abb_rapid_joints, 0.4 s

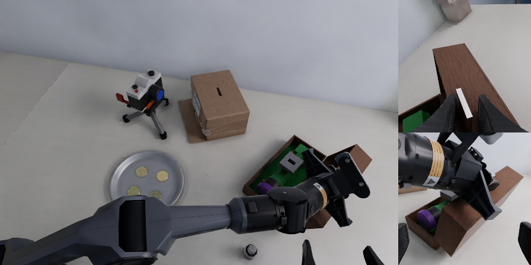R joints 2 0 -2 -1 20 0, 176 -275 184, 96 14 -24, 15 -99 1, 100. L joints -68 148 -135 48 30 -35, 350 -300 153, 68 -59 -45, -73 -58 -35, 20. Camera 1 -67 688, 58 15 -80, 25 -97 0
T_ROB_R: MoveAbsJ [2.1,0.5,-1.5,-1.1,20.5,0.2], vmax, fine, tool0;
T_ROB_R: g_MoveTo 99.8;
T_ROB_L: MoveAbsJ [-68.1,147.8,-134.6,47.7,30.1,-34.5], vmax, fine, tool0;
T_ROB_L: g_MoveTo 19.8;

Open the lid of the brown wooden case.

T_ROB_L: MoveAbsJ [-67.1,150.2,-140.3,35.6,29.0,-14.7], vmax, fine, tool0;
T_ROB_L: g_MoveTo 19.9;
